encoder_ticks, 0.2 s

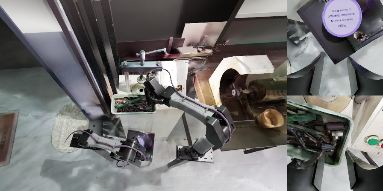R joints 51 92 69 -35 15 23, 261 -34 115, 51 24 -83, 41 -91 -1, 41. L joints -103 159 32 51 -37 -60, 29 90 -248, 54 -32 -78, -59 -80 -8, 45. Camera -165 -10 936, 48 3 -88, 11 -99 2
2627,3098,2835,1647,2214,2310,41,881,3855,2415,2629,1631,1368,45

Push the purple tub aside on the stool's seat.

2623,3085,2835,1602,2263,2406,42,904,3993,2452,2805,1667,1450,45
